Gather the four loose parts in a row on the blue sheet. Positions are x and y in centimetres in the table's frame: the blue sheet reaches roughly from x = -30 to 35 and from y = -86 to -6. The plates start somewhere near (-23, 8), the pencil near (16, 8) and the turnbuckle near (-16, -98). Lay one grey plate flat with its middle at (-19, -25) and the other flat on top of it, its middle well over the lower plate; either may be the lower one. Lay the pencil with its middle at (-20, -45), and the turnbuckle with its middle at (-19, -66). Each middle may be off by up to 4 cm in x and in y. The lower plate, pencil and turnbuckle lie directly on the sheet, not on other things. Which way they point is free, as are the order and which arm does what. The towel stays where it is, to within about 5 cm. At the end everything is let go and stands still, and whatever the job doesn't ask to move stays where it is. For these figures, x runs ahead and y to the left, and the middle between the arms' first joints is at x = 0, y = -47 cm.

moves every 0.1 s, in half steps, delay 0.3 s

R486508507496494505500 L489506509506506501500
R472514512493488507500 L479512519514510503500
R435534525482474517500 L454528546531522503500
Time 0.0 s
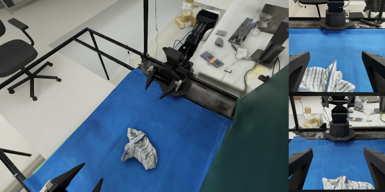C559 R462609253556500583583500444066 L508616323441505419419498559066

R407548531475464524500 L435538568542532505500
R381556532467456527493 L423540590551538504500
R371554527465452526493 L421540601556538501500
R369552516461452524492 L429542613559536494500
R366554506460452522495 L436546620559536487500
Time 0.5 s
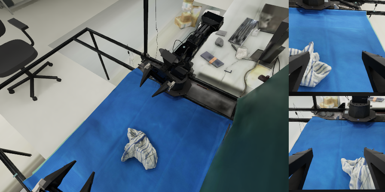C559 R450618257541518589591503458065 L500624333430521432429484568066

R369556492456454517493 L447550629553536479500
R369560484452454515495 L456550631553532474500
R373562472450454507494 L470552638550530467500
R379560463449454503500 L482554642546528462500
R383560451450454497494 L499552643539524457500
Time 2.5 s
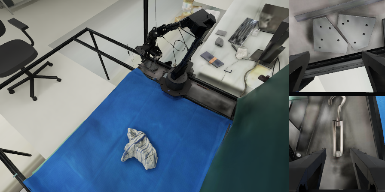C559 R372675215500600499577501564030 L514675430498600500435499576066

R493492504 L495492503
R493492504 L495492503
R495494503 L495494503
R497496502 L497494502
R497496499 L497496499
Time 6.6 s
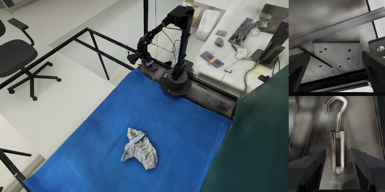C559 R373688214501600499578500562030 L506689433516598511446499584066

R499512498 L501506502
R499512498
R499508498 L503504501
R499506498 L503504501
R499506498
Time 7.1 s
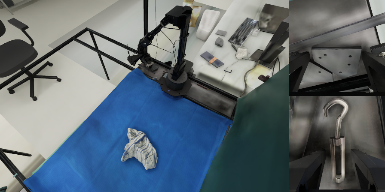C559 R373692214501600499579500562030 L506691433516598511446499584066

R497504499
R497504499 L503504501
R497506499
R499506498
R499506498
R499506498 L503504501
R499506498
R499506498 L503504501
R497504499
R499506498
R499506498501498502477 L501504502500500500479
R499506498501498502477 L503504501500500500479
R501500497500498500487 L500502500500498500488
R501498497501498502491 L500502500500498500488
R501500497500498500491 L501502502500500500488
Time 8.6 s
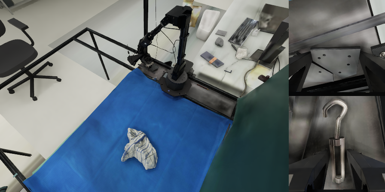C559 R373692214500600499579500561018 L506691433516598511446499584059

R501500497500498500491
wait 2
R501486497 L500484500
R501470497 L500466500
R506432513 L488430479
R512400525501502502490 L474402457502498506490
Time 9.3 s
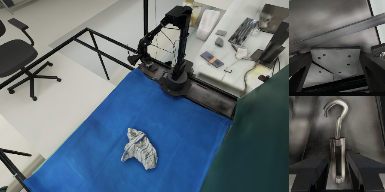C559 R373692214500600499579500561016 L506691433516598511446499584059

R537418566502510503490 L453424416501494509490
R561448598503518505490 L439456384499494510490
R578474619503522505490 L435482363497490507490
R581484624503522505490 L439490355498488504490
R584488624502514503490 L439492355498488504490
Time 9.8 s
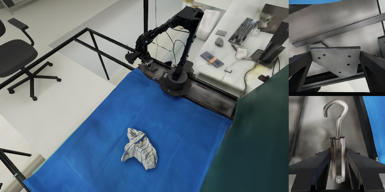C559 R379679219502600498580500560016 L502679422516598511446500584059

R585492626503510501490 L436492358498490504490
R586492628504502502490 L434496359
R587492629504496502490 L433494357500498500490
R589492628504488502490 L433494354500502500490
R588494627506484501490 L432494353502506499490
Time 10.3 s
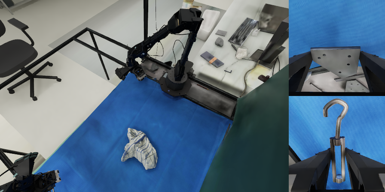C559 R399677244500600498585501552016 L490678391513599511440500580059

R570516605506484501490 L439508370502510499490
R553536582504488499490 L447524389500512500490
R527546551504492499490 L465540434498508501490
R510544532506496501490 L477548470
R503530522506498501490 L483536490
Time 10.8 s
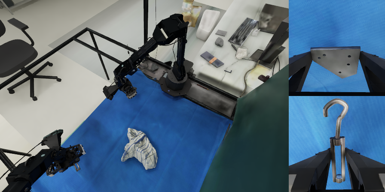C559 R417681267500600497580502560016 L478680361517598512444499583059

R502518518 L484520494
R502504513 L488506496
R502498511 L491498497
R501494509 L492494498
R502494511 L492494498
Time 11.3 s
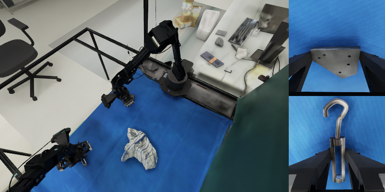C559 R419689271500600498578502562016 L475689356518598512445500584059

R503494508 L493494497
R500494507 L493494500
R500494507 L493494500
R500494507 L493494497
R500494507 L493494497
R502494506 L493494500
R502494506 L494494499
R502494506 L496496501
R501496504 L497496499
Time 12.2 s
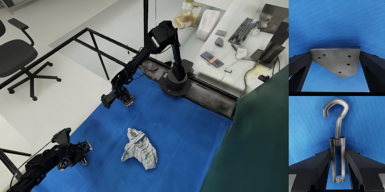C559 R419690271500600498578502562016 L475689355517598511445500584059

R499496503 L497496499
hold
hold
hold
hold
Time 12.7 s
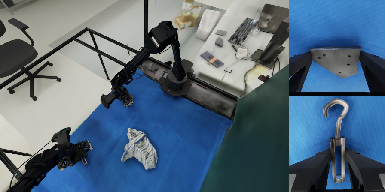C559 R420689272500600499578501562016 L474689355517598511445500584059

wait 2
R500502500 L500502500
R500506500 L500506500
R500506500 L500506500
R499508498 L502510499
R499508498 L503508501
R499508496 L503508501
R499508496497500499518 L504508502502500499514
R499508496497500499518 L506508501502500499508
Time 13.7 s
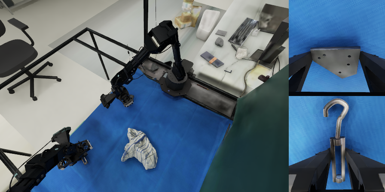C559 R420689273500600500578500562016 L474689355516598511446499584059

R501510494497500499514 L504508502502500499506
R499508496 L504506499
R499506496 L507506503
R499506496 L506506501
R499504496 L507506503
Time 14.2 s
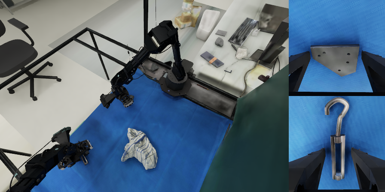C559 R420689273500600500578500562033 L473689355515598511446499584065

R499484496 L507490503
R498468497 L504470499
R495424489500502500505 L517438525497494499500
R492388484503502501505 L524410547492488503500
R478378457506502501518 L546430587486482504500
